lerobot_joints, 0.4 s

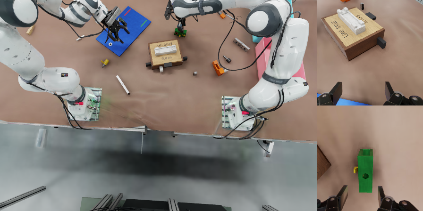R joints 18 46 29 -82 -32 108 -21, 532 -123 78, -6 -25 -97, 98 -20 0, 53. L joints 7 9 -23 -137 -51 127 135, 394 258 126, -27 -62 -73, -92 39 0, 73. Camera -246 9 1035, 22 1 -98, 6 -100 0
{"right_j1.pos": 18.4, "right_j2.pos": 46.4, "right_j3.pos": 29.4, "right_j4.pos": -81.7, "right_j5.pos": -32.5, "right_j6.pos": 108.0, "right_j7.pos": -21.3, "right_grip.pos": 62, "left_j1.pos": 7.0, "left_j2.pos": 8.9, "left_j3.pos": -23.4, "left_j4.pos": -137.3, "left_j5.pos": -50.8, "left_j6.pos": 127.5, "left_j7.pos": 134.5, "left_grip.pos": 86}

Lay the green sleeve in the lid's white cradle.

{"right_j1.pos": 18.6, "right_j2.pos": 47.8, "right_j3.pos": 27.8, "right_j4.pos": -83.5, "right_j5.pos": -33.3, "right_j6.pos": 111.4, "right_j7.pos": -20.5, "right_grip.pos": 62, "left_j1.pos": 7.0, "left_j2.pos": 8.9, "left_j3.pos": -23.4, "left_j4.pos": -137.3, "left_j5.pos": -50.8, "left_j6.pos": 127.5, "left_j7.pos": 134.5, "left_grip.pos": 87}
